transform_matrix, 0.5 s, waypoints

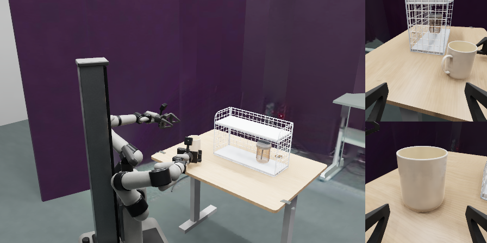R 421 82 46, 61 79 -9, 79 -62 0, 90. L 423 356 118, 64 -77 -9, -77 -64 0, 89. Base. Camera -288 -1505 857, 36 87 -34, 93 -38 0
right matrix: 0.056 0.788 0.613 0.421 0.066 -0.615 0.785 0.082 0.996 -0.004 -0.086 0.046; gripper: 0.090
left matrix: 0.056 -0.768 0.637 0.423 -0.071 -0.640 -0.765 0.356 0.996 -0.002 -0.090 0.118; gripper: 0.089
base: 0.000 0.000 0.000

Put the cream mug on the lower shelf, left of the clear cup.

right matrix: 0.056 0.788 0.613 0.417 0.066 -0.615 0.785 0.089 0.996 -0.004 -0.086 0.046
left matrix: 0.058 -0.770 0.636 0.423 -0.071 -0.638 -0.766 0.356 0.996 -0.001 -0.092 0.117; gripper: 0.090
